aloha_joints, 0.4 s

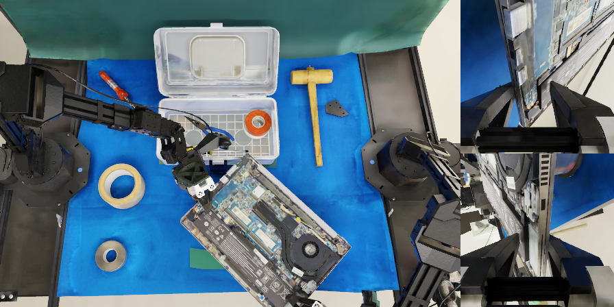R joints 68 40 -8 122 -91 37, -334 -142 92, 60 67 -44, -29 -33 -90, 26. L joints 5 13 32 108 -50 -160, -116 57 94, -70 -35 -62, -47 -43 77, 32. Camera -299 6 1001, 33 -1 -94, -2 -100 1
[0.087, 0.229, 0.553, 1.879, -0.871, -2.786, 0.51, 1.189, 0.703, -0.141, 2.135, -1.588, 0.641, 0.42]

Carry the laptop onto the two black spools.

[0.074, 0.232, 0.569, 1.850, -0.857, -2.780, 0.91, 1.191, 0.699, -0.134, 2.139, -1.566, 0.643, 0.84]
